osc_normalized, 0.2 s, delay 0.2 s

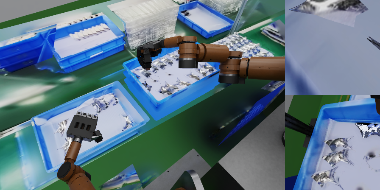R 598 -121 266, -46 30 -84, -71 44 55, 43, tips -94 -75 148, -98 -117 148, -74 -134 146, -37 -90 42, -19 -109 35. L 559 300 17, 3 0 -100, 99 -12 3, 0, tips -101 88 133, -87 97 130, -52 92 112, -37 91 42, -18 109 34. Camera -5 353 986, 50 -36 -79, -59 -81 0

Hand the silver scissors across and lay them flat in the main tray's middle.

[0.000, 0.000, 0.000, 0.000, 0.000, 0.000, 0.44, 0.000, 0.000, 0.000, 0.000, 0.000, 0.000, 0.000, 0.000, 0.000, 0.000, 0.000, 0.000, 0.000, 0.000, 0.000, 0.000, -0.001, 0.026, 0.000, 0.000, 0.000, 0.88, 0.018, -0.027, 0.034, 0.009, 0.006, 0.046, -0.019, 0.088, 0.156, 0.000, 0.000, 0.000, 0.000, 0.000, 0.000]
